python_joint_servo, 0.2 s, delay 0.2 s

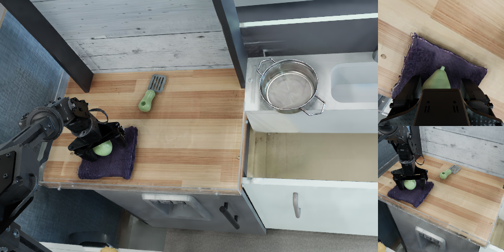R joints 21 13 33 1 43 -8, 262 102 23, 1 0 -100, 46 -89 1, 56. Camera -2 -274 686, 40 29 -87, 11 -96 -27
arm.servo_j([0.369, 0.219, 0.573, 0.012, 0.744, -0.135])
arm.gripper.move(0.056)

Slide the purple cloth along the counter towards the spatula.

arm.servo_j([0.223, 0.200, 0.605, 0.024, 0.735, -0.293])
